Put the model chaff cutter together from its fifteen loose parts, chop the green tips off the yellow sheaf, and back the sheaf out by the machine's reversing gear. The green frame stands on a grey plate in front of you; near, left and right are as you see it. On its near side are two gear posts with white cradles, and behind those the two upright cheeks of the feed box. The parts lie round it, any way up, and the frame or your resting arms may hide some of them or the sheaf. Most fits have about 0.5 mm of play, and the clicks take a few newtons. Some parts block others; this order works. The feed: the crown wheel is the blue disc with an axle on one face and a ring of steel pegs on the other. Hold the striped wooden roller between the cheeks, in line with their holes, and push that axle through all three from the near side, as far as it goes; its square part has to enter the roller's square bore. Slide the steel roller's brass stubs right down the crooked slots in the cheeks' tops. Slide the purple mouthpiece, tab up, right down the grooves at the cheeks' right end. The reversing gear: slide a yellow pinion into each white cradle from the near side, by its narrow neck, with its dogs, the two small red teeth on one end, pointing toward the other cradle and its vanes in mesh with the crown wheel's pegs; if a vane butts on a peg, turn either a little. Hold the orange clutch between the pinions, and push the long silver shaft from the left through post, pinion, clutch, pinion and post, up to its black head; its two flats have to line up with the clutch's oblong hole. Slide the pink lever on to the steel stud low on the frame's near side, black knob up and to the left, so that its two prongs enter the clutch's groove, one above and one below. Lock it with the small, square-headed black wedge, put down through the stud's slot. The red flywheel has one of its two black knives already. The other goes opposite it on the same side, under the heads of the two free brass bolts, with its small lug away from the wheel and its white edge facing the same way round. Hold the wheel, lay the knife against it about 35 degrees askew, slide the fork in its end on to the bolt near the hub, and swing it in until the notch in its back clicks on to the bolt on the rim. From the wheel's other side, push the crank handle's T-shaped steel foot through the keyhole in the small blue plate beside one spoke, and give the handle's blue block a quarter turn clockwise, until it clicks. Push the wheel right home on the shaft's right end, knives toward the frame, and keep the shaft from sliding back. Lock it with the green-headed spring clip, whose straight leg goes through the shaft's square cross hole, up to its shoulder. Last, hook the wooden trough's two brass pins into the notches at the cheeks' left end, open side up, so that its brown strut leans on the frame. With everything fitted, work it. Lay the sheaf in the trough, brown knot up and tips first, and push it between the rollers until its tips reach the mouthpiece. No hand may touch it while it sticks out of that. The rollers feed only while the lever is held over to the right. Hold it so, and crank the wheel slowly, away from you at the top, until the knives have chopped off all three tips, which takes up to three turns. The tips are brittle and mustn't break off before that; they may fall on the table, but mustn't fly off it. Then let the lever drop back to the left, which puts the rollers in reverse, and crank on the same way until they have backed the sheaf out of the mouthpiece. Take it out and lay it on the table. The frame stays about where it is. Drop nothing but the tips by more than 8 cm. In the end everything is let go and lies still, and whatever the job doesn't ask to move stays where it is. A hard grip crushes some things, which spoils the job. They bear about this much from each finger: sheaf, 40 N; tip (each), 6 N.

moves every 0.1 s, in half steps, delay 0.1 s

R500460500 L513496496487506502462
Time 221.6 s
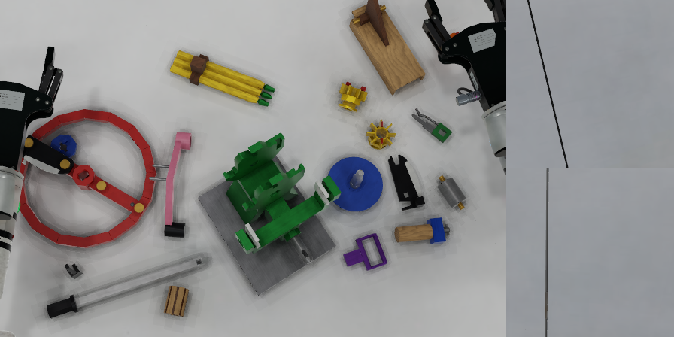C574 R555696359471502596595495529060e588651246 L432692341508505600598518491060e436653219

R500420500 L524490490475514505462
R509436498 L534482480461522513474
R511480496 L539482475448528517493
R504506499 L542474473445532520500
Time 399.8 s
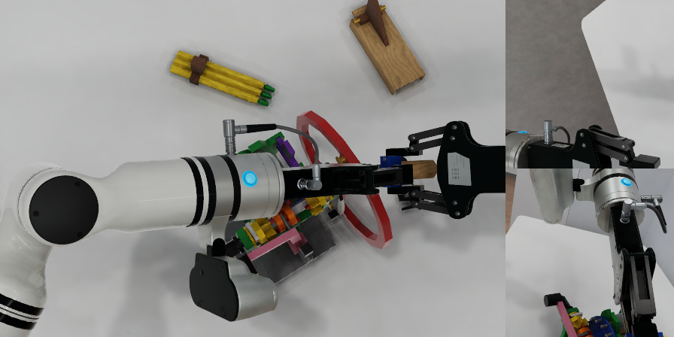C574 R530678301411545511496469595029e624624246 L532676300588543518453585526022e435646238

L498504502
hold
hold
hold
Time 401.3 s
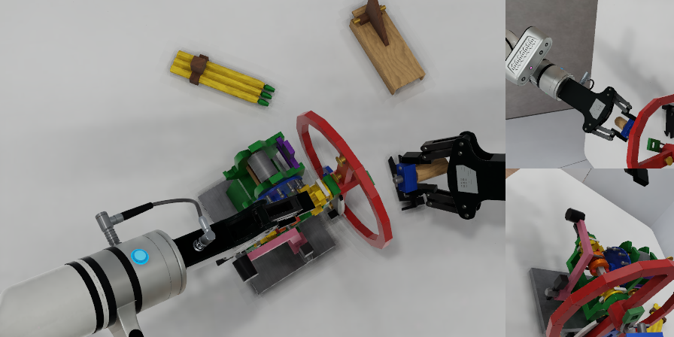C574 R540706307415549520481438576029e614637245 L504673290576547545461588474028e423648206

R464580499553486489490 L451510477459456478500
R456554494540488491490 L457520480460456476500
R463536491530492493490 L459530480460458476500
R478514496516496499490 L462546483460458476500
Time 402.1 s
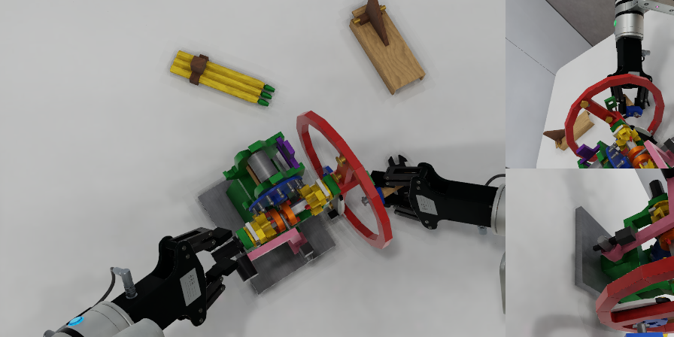C574 R532718307416547528469417547029e604647242 L488690284560555558525556421028e436650184

L477588494458456476500
L495574505469468482500
L511558516482482489500e507510520
L522538522493494495500e485506524
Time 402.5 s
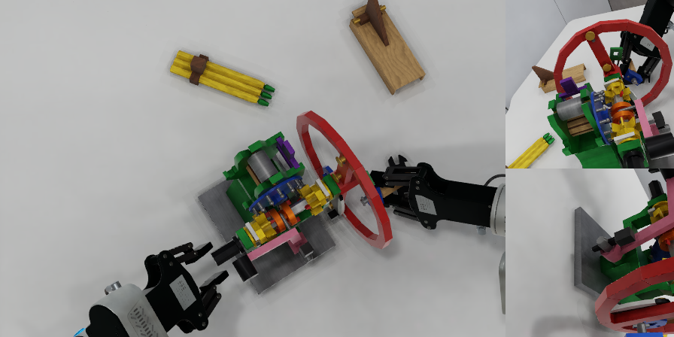C574 R532718307416547528470417547029e604647242 L487705285554561558550532420028e443652183

L518526522
L510512512500500500472
L505502505500500498472
L502500500500500500485e490498500
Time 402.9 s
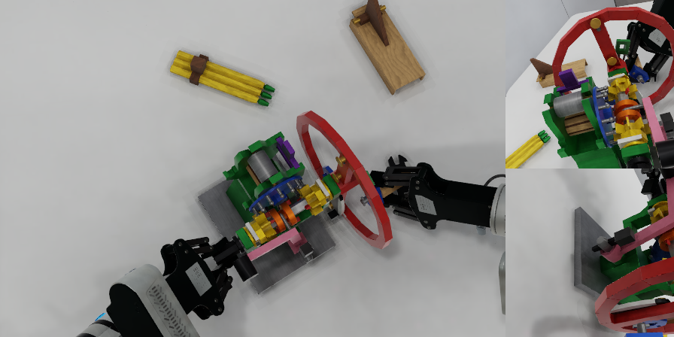C574 R532718307416547528470417547029e604647242 L489709287554561558550532420016e442653187

L500500500500500500486
L500500500500500500485
hold
hold
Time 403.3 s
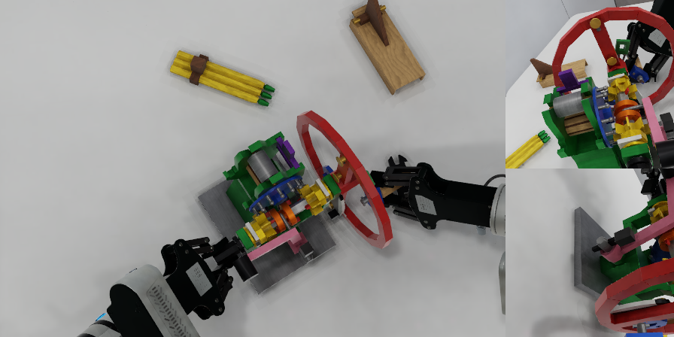C574 R532718307416547528470417547029e604647242 L489709287554561558550532420016e441653188

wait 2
L500500500487500492490
L500500498473500483490
L500500498469502482490
L502500498469502482490e450492562
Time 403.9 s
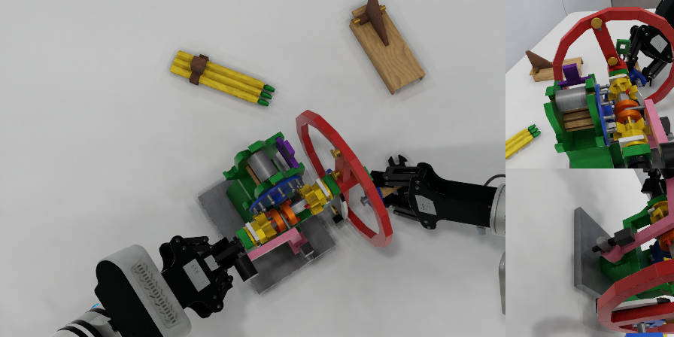C574 R532718307416547528470417547029e604647242 L489709287560564549554513417016e436653194

L502500500469502480490e452490562
L500500500469504482490
L500500498469502482490
L500500498469502480490
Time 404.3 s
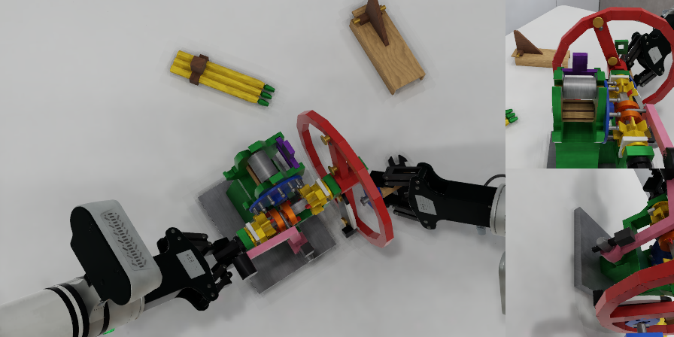C574 R532718307416547528470417547029e604647242 L490709287569564533553486417016e429652207

L500500498469502480490
L500500498469502482490
L500500498469502482490
L500500498469502480490
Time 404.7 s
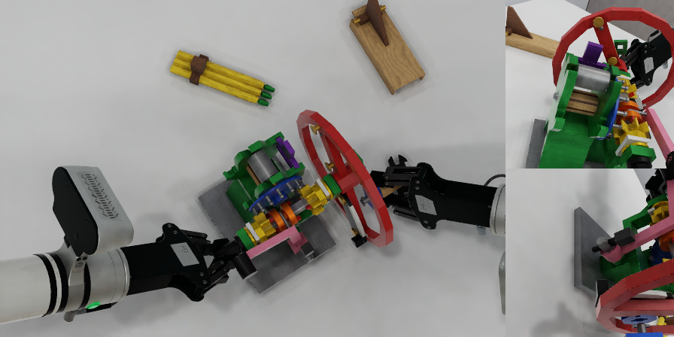C574 R532718307416547528470417547029e604647242 L490709286579559519549460423016e427649219

L498500498467502480490
L498500498467500482490
L500500500481500490490
hold
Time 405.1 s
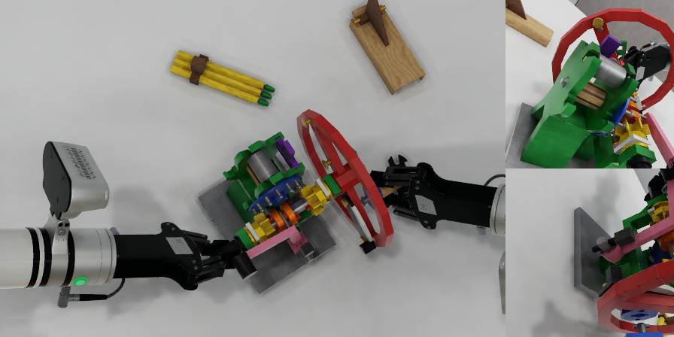C574 R532718307416547528470417547029e604647242 L490708286586551508543439433016e428646230

hold
hold
hold
R496498497
R491498494504498503490
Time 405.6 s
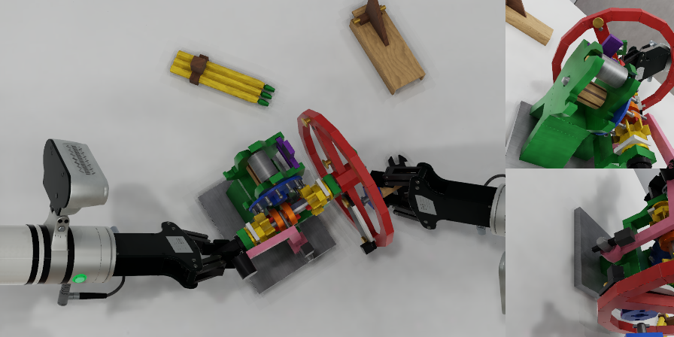C574 R532718307416547528470417547029e604647242 L490708286586551508543439433016e428646232

R491500492
R493502493
R493498495
R493500493
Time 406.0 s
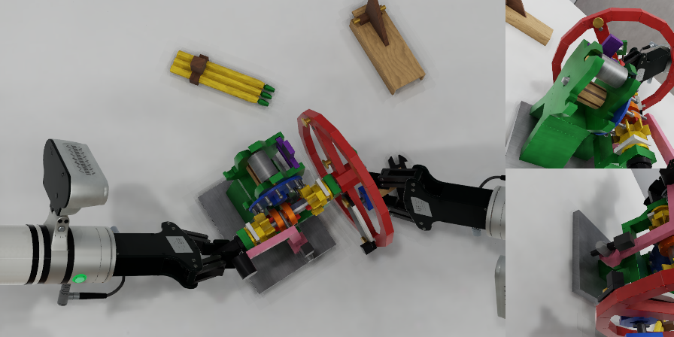C574 R530718306416545528470416546029e603648241 L490708286586551508543439433016e428646232

R495502493
R493500493
R493500493
R495500493
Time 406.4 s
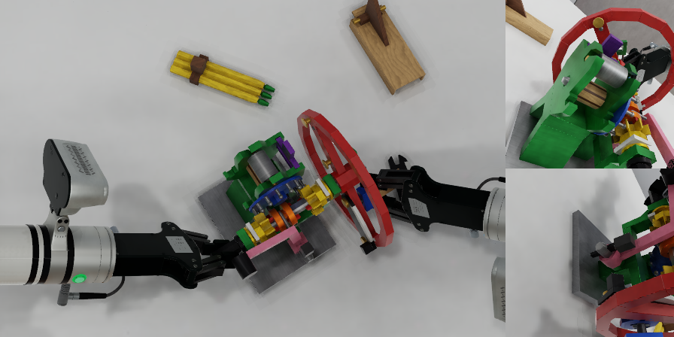C574 R530718306416546529470416546029e604648240 L490708286586551508542439433016e428646232

R495500493
R495500493
R495500493
R495500493
R495500493
R495500495
R495500495
R497500495
R497500495
R497500495
R497500495
R497500495
R497500495
R497500495
R500500500
R506500503
R505500505
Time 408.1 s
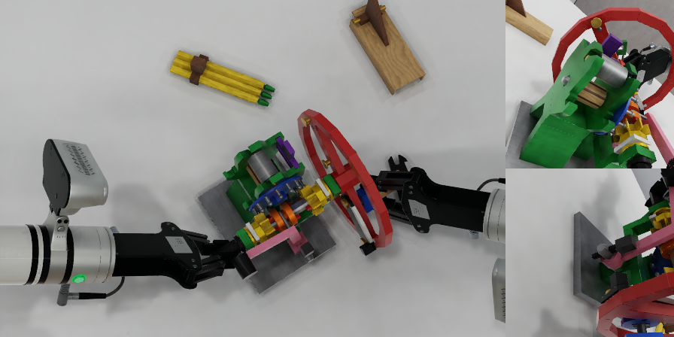C574 R530718306415545528470416546029e603648241 L490708286586551508542439433016e428646232

R511500508
R514500513
R514502515
R510500512
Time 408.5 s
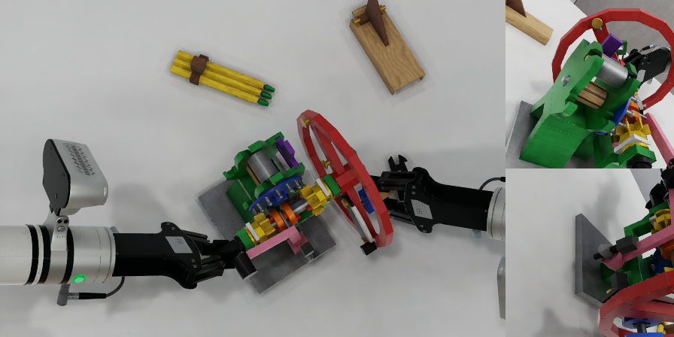C574 R531718306415545527470416546029e603647242 L490708286586551508542439433016e428646232

R506500509
R506500509
R508502510
R506500509
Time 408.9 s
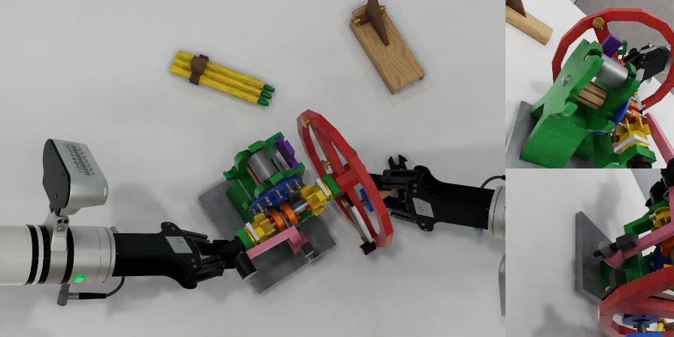C574 R532719307415545527470416546029e603647243 L490708286586551508542439433016e428646232

R503500505
R504500503
R504500501
hold
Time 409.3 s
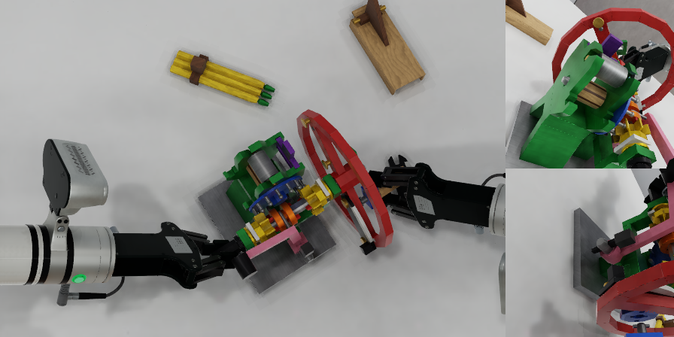C574 R532718307415545528470416546029e603647242 L490708286586551508542439433016e428646232

hold
hold
R496498497502502498490
R493496493503504496490
R496498491
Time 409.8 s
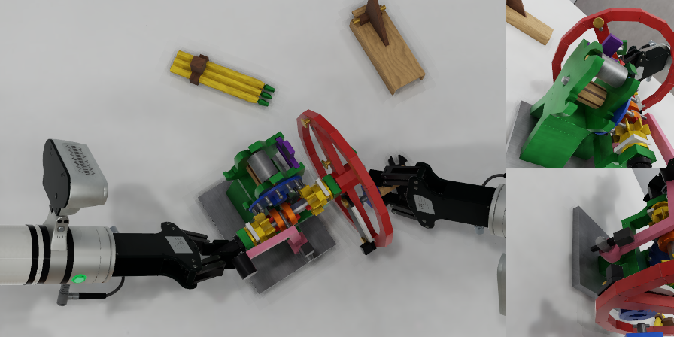C574 R531718307416546530470416546029e604647241 L490708286586551508542439433016e428646232

R499500496
R496502497
R493500495
R493500495
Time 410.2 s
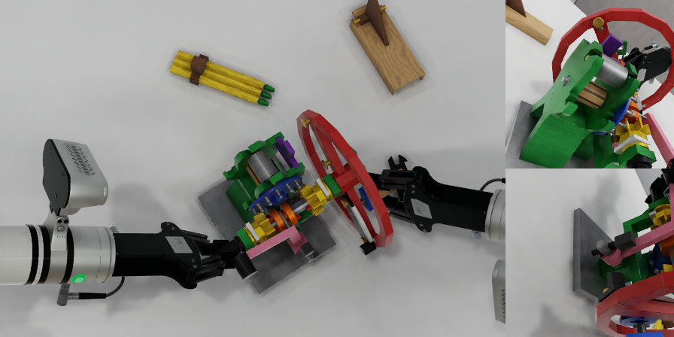C574 R531718306417547530470416545029e605648238 L490708286586551508542439433016e428646232

R493500495
R491500494
R493500495
R493500495
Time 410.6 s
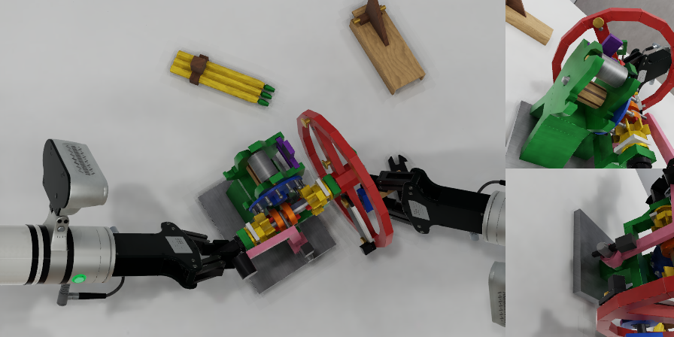C574 R530718306417547531470416546029e605648238 L490708286586551508542439433016e428646232

R494498497
R496498497
R496500497
hold
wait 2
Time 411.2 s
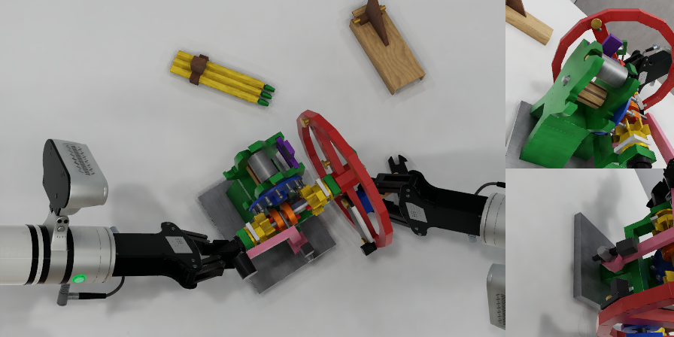C574 R529718305417547530470416545029e605648238 L490708286586551508542439433016e428646232

R496500499
R494500497
R492500497
R492500497
R496500497
R496500497
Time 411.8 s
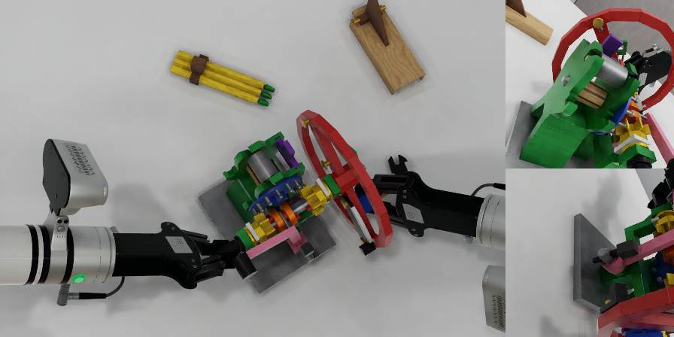C574 R529718305417547530470416545029e605648237 L490708286586551508542439433016e428646232

R496500497
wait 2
L500500500500500500514
L500500500500500500511
L500500500500500500508
L504492499
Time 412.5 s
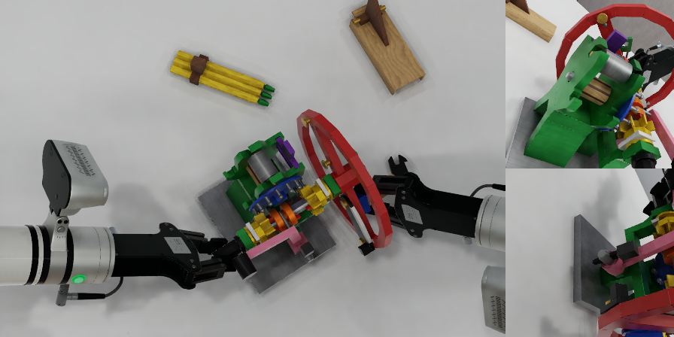C574 R528718305417547530470416545029e605648237 L489709286585552508543440433026e428646232

L504492499
L502496498
hold
hold
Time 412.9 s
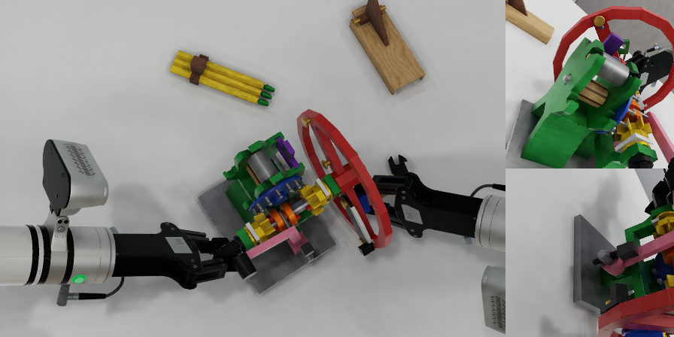C574 R528718305417547530470416545029e604648238 L490709286585551508543439433026e428646232

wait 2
R493506507496500499490
R487512514490498500490
R484510519488496498490
R483508523489498494490
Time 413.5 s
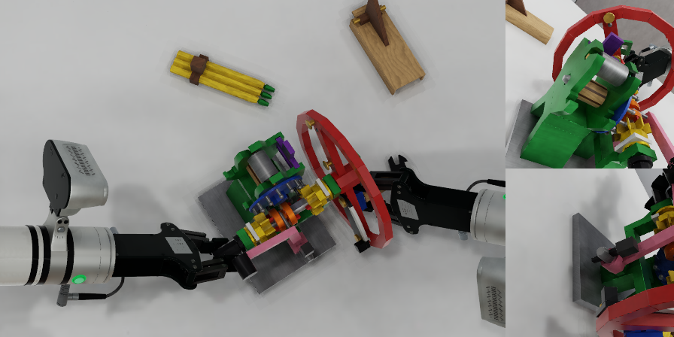C574 R527720307417549527469419551029e602648242 L490709286585551508543439433026e428646232

R483504523491498492490
R483500523491498492490
R483496525491498492490
R483494525491496492490
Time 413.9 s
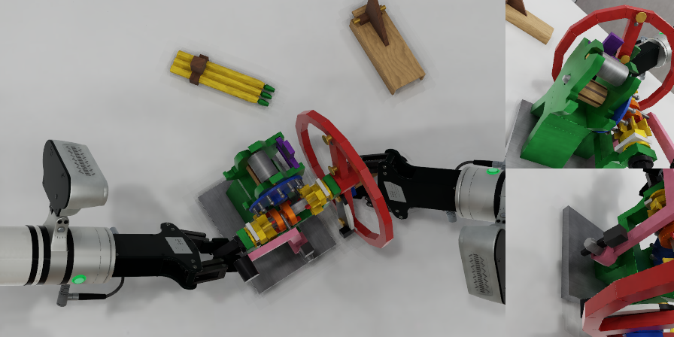C574 R524721311420555523465426557029e600645249 L490709286585551508543439433026e428646232

R489494516497496495490
R489492514496498497490
R490492512492500497490
R489490516495498495490
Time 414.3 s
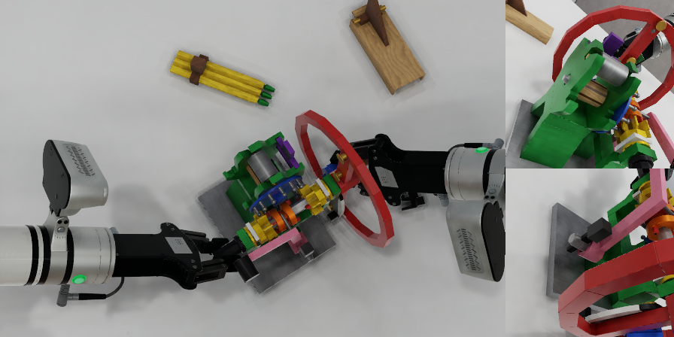C574 R522720314421559519462430561029e598642255 L490709286585551508543439433026e428646232

R492490511
R489486514496498497490
R487482518493500495490
R489484516
